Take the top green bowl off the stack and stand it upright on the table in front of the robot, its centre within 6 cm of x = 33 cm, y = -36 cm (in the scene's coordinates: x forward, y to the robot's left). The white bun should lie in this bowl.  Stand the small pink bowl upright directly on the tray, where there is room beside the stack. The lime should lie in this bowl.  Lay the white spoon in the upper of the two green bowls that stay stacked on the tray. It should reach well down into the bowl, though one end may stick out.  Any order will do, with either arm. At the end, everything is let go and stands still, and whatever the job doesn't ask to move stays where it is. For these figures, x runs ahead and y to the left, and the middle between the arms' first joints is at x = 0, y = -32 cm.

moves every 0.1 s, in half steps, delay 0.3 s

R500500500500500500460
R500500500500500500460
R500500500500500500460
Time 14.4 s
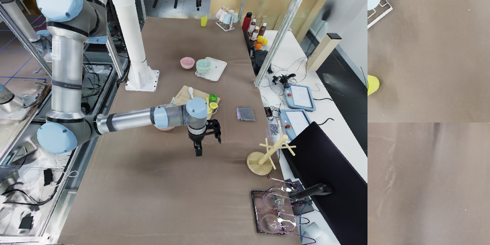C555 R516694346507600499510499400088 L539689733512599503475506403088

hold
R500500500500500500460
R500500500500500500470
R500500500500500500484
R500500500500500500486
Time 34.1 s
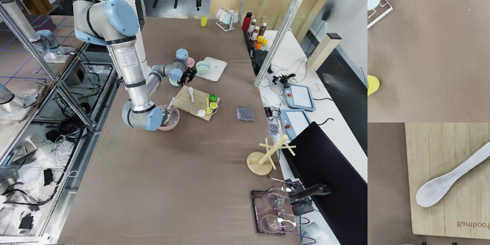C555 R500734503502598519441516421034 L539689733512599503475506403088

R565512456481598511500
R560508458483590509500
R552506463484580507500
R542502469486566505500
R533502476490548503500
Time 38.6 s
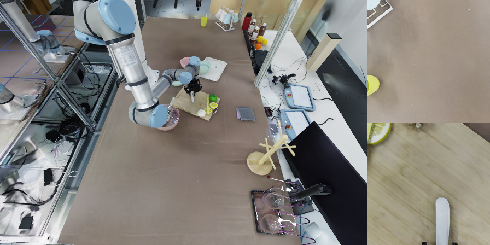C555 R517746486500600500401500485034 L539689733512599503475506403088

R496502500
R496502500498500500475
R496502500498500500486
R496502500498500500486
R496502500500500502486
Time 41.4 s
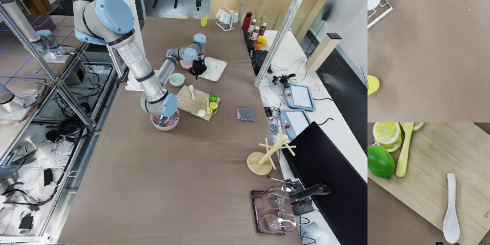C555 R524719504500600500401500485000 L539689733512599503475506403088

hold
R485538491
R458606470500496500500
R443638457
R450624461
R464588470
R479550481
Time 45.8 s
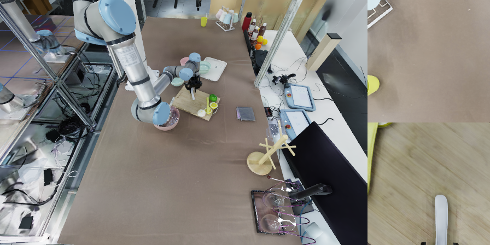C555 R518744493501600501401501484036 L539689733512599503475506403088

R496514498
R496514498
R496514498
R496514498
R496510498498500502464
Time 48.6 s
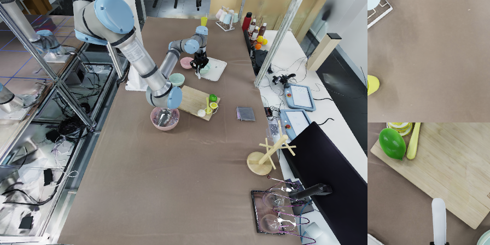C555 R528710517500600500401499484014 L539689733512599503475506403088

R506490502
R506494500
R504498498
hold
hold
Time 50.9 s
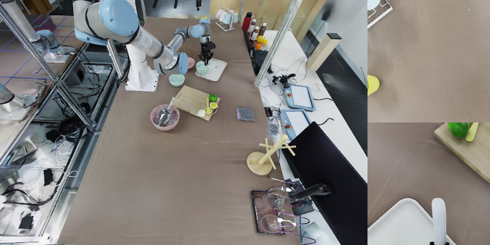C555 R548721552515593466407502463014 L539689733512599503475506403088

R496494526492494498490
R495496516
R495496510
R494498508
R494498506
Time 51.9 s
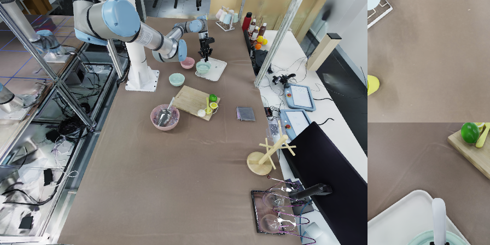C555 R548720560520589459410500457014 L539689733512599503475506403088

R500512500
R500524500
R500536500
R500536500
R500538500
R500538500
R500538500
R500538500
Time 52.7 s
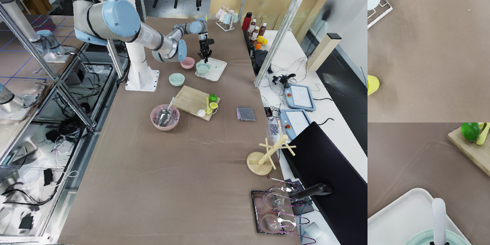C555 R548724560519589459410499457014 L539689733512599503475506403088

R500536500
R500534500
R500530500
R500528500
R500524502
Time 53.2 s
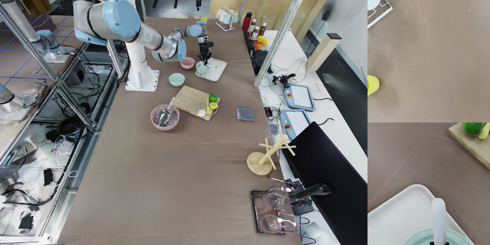C555 R548729560519589459410499457014 L539689733512599503475506403088

R500520502
R500518502
R500516500
R500516500
R500514500
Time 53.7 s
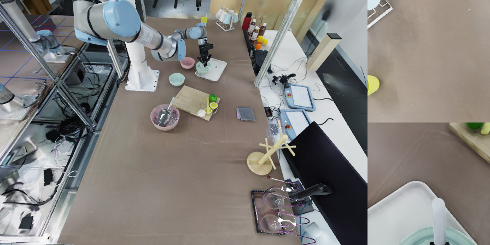C555 R548733560519589459410499457014 L539689733512599503475506403088

R500514500
R502512500
R502512502
R502510502
R500510502
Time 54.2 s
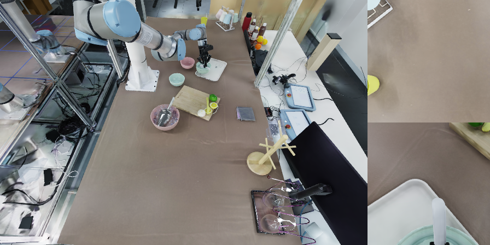C555 R548735560519589459410499457014 L539689733512599503475506403088

R500508500
R500508500
R500508500
R502510500
R502510500
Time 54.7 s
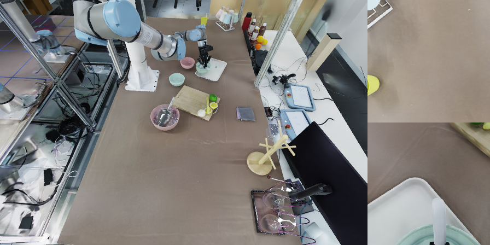C555 R548736560519589459410500457014 L539689733512599503475506403088

R502510500
R500508500
R500508502
R500504502500500500520
R500502502500500500520
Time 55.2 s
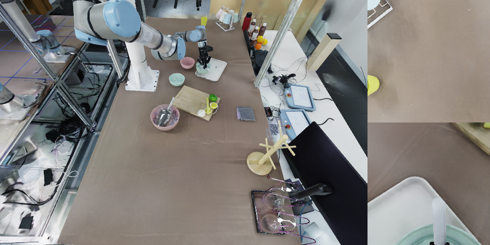C555 R548738560519589459410499457014 L539689733512599503475506403088

R500502502500500500520
R500500500500500500520
R500500500500500500517
hold
hold
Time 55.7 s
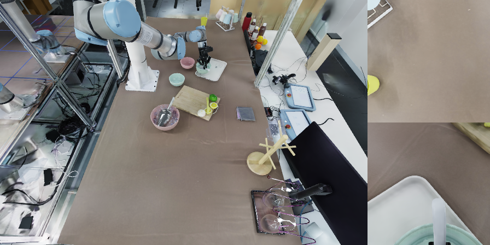C555 R548738560519589459410499457032 L539689733512599503475506403088

hold
R496482508
R493466516
R489430515500500500508
R487402511500500500508
R493386480500500500536
R499384446500500500536
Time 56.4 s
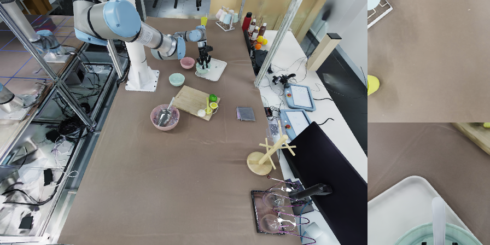C555 R547736561519589459410499457034 L539689733512599503475506403088

R506396430500500500536
R510410427500500500532
R506438442500500500524
R506462460500500500510
R504480474
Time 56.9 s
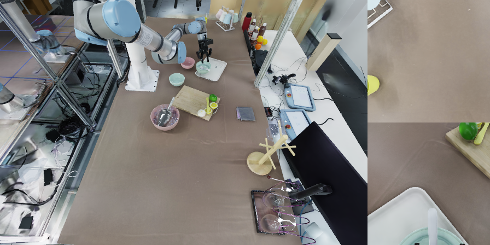C555 R546719557519589459410500456065 L539689733512599503475506403088

R505492484
R505496488
R505500490
R504500492
R504500494
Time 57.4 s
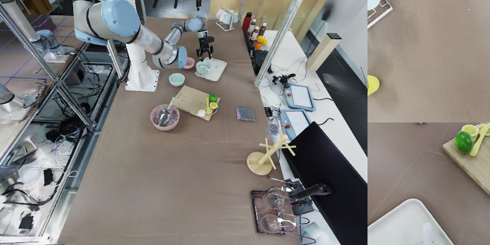C555 R547714553520589460410500456075 L539689733512599503475506403088

hold
hold
hold
hold
hold
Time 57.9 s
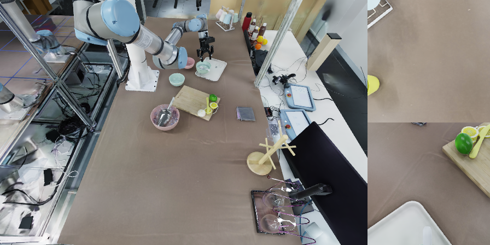C555 R547714552519589459410500456075 L539689733512599503475506403088

R504508492
R514530463504498506500
R529556418511496513500
R546582363519490519500
R555598312528486526500
R556600268536480530500
R541574309529484522500
R531560292533480522500
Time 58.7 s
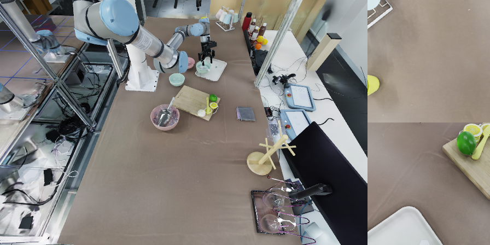C555 R551722541515592464411497454075 L539689733512599503475506403088

R519544280537476520500
R506528267541472520500
R494512268541470518500
R482498297537472514500
R479490345529478510500
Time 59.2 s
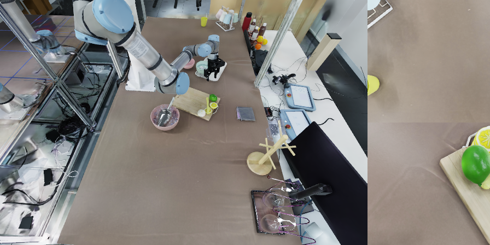C555 R557733508505598482417494444075 L539689733512599503475506403088

R482490399520486507500
R489492443512492503500
R494494470506496502500
R497496486
R500496494
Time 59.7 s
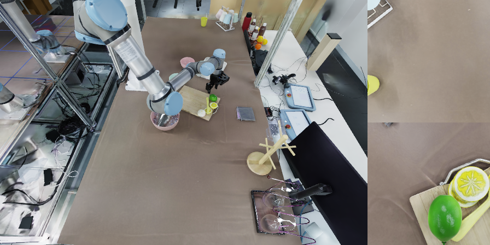C555 R555733483500600499424499435075 L539689733512599503475506403088

hold
hold
hold
hold
hold
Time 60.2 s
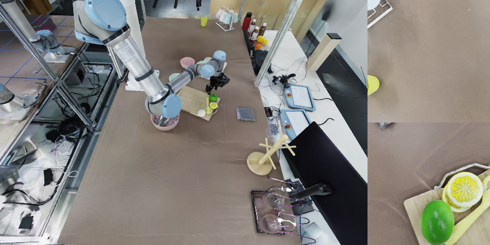C555 R554733481500600500425500434075 L539689733512599503475506403088

hold
R506508494
R511514487500502500500
R517520483500504500500
R517526481
R513528483500506500500
R511530487
R507530490
R507528490500506500500
R505528490
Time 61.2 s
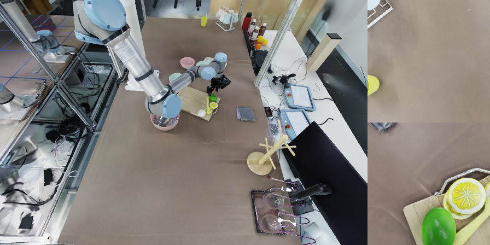C555 R557736479500600500424500435075 L539689733512599503475506403088

R504526492
R502524494
R502522494
R500520496
R498520498
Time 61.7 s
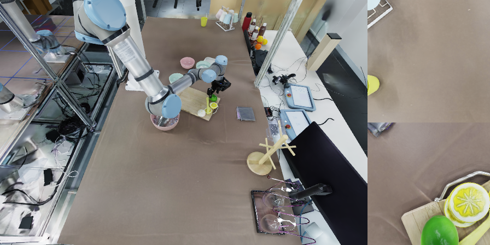C555 R558739477500600500422500437075 L539689733512599503475506403088

R496518500
R496518500
R496516500
R496516502
R496516502
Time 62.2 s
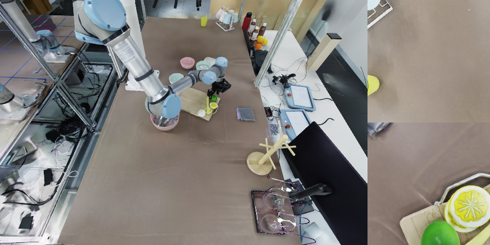C555 R558741477500600500422500437075 L539689733512599503475506403088

R496514502
R496514502
R496512502
R496512502
R496512502
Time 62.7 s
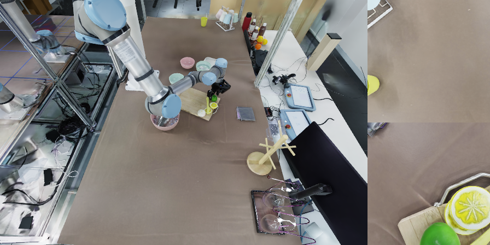C555 R558743477500600500422500437075 L539689733512599503475506403088

R496512502
R496512502
R496510502500502500460
R496506504500502500460
R496504504500500500460
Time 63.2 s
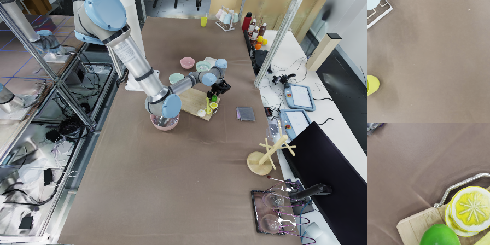C555 R558744476500600500422500437075 L539689733512599503475506403088

R496504502
R496502502500500502460
R496502502500500502460
R496502502500500502460
R496502502500500502460
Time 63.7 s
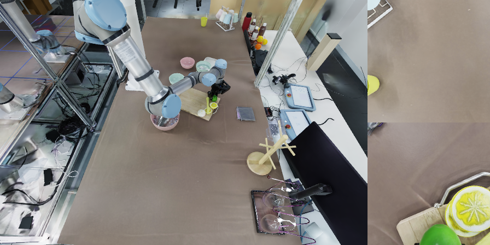C555 R558744477500600500422501438051 L539689733512599503475506403088

R496502500500500502460
R496502500
R498502500
hold
R498480500
R498456500
R489416519
R484382535
R474364562
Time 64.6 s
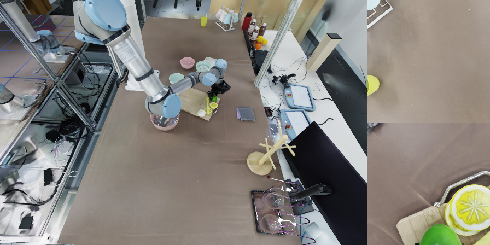C555 R558744477499600500422500438050 L539689733512599503475506403088

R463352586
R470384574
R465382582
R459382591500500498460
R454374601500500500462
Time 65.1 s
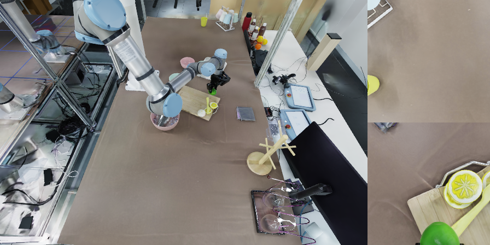C555 R554726485499600500422500438044 L539689733512599503475506403088

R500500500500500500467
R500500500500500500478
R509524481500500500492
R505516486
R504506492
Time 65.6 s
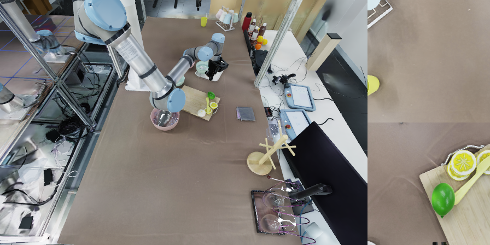C555 R551714494500600500422500438002 L539689733512599503475506403088

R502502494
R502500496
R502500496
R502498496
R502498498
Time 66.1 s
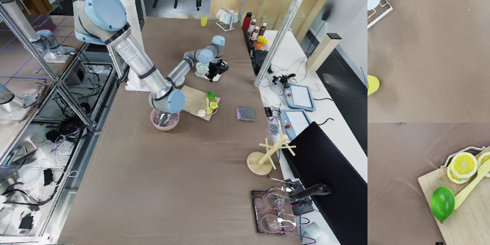C555 R551716493500600500422500438000 L539689733512599503475506403088

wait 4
R500500500500500500540
R500500500500500500540
R500500500500500500540
R500500500500500500540
R500500500500500500540
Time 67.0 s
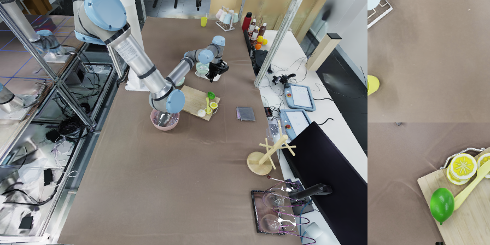C555 R551716492500600500422500438000 L539689733512599503475506403088

R500500500500500500540
R500500500500500500538
R500500500500500500535
R500500500500500500530
R500500500500500500518
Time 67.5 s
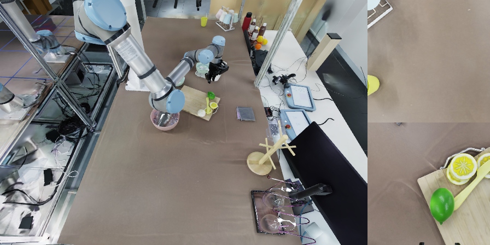C555 R551716492500600500422500438045 L539689733512599503475506403088

R500500500500500500505
hold
hold
R502536492500504500500
R504602472500512500500
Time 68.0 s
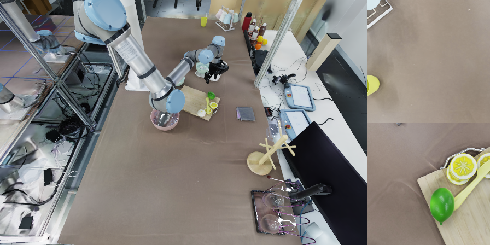C555 R551716492500600500422500438075 L539689733512599503475506403088

R503638458500516500500
R498624464500514500500
R496590474500508500500
R495554484
R496530492
R496516496
R496510500
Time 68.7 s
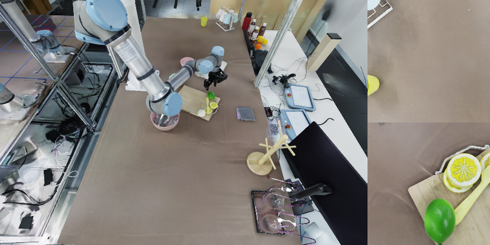C555 R552731488500600500418500443075 L539689733512599503475506403088

R496506500
R498504502
hold
hold
hold
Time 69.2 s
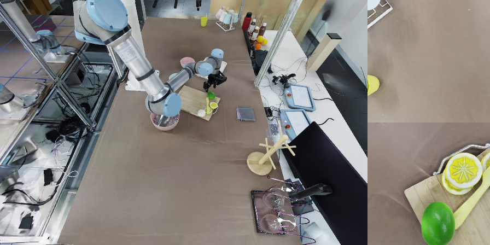C555 R552733487500600500418500443075 L539689733512599503475506403088

hold
R500496500
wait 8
R508510492
R511518485
R515524481
R513530481498502500500
R511532481
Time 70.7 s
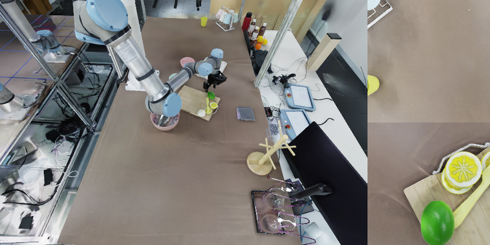C555 R552733487500600500418500443075 L539689733512599503475506403088

R509534485
R507532488
R505532490
R504530492
R502528494
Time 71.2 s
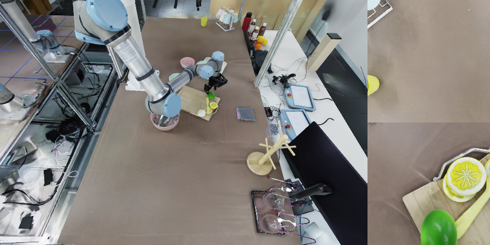C555 R554737485500600500418500443075 L539689733512599503475506403088

R500526494
R500524496
R498524496
R498522498
R496520500
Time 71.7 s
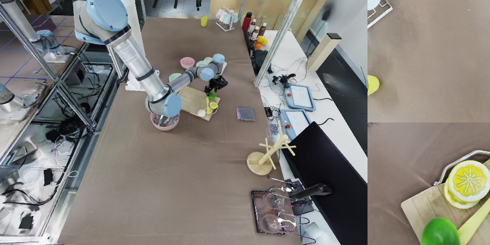C555 R555741484500600500418500443075 L539689733512599503475506403088

R496520500
R496518500
R496516500
R496516500
R496514500
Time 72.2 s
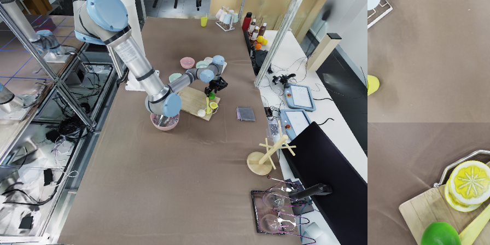C555 R555743483500600500418500443075 L539689733512599503475506403088

R496514500
R496514500
R496514502
R496514502
R496514502
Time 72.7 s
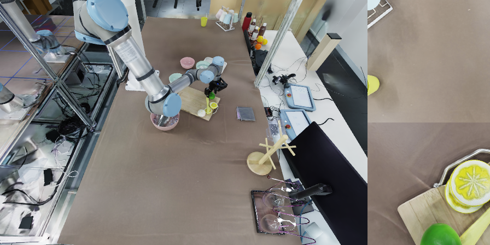C555 R555744483500600500418500443075 L539689733512599503475506403088

R496512502
R496510502500500500460
R496506502500500500460
R496504502500500500460
R496504502
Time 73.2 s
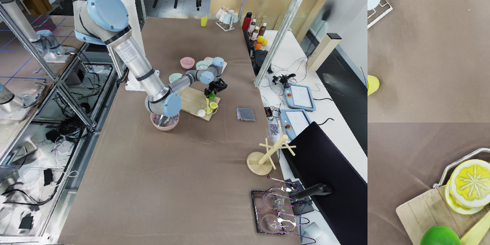C555 R555746483500600500418500443075 L539689733512599503475506403088

R496504502500500500460
R496502502500500500460
R496502502500500502460
R496502502500500502460
R496502500
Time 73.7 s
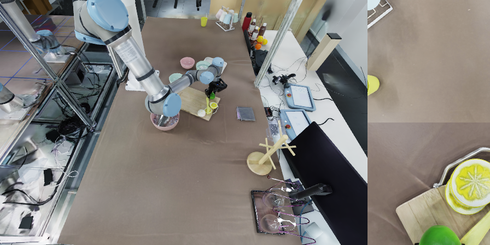C555 R555746483500600500417500444051 L539689733512599503475506403088

R496502500
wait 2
R498482500
R498460500
R493424514
R490392529
R479374553
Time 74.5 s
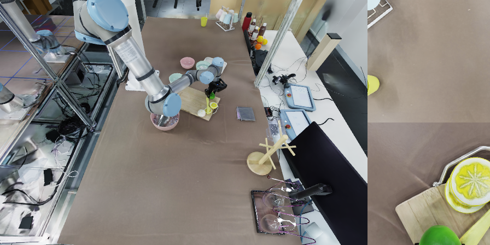C555 R554745484499600500417499444051 L539689733512599503475506403088

R471362576
R462358593
R458358603
R454362605
R452368607
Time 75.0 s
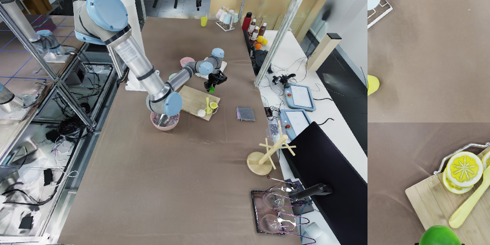C555 R551729491499600500417499444051 L539689733512599503475506403088

R458384595
R463400582
R473430558
R482456537
R489476521
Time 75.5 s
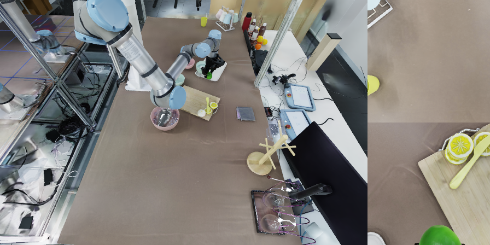C555 R545709506499600500417499444051 L539689733512599503475506403088

R495488510
R498494504
hold
hold
R502504498
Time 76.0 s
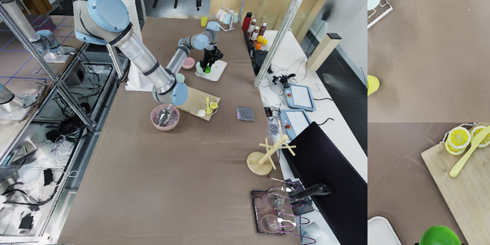C555 R543703510499600500417499444051 L539689733512599503475506403088

R502504498
R502504498
R502504498
R502504496
R500504496
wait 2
